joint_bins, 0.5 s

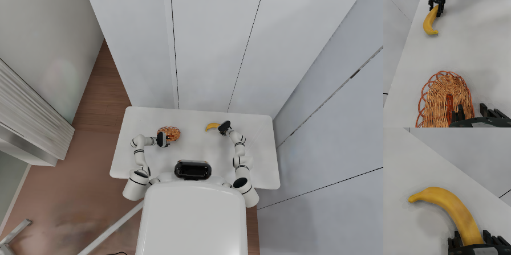R joints 51 112 -66 -18 -142 -30 113, 564 -236 24, 59 15 -79, 59 -75 30, 50. L joints -29 -121 53 58 142 73 -62, 427 190 41, 38 -47 -80, -92 -8 -39, 37. Camera -186 -1 1468, 46 1 -89, 6 -100 2

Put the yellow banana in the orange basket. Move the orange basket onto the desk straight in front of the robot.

130 127 129 132 132 129 122 101 130 135 142 125 116 124 124 0
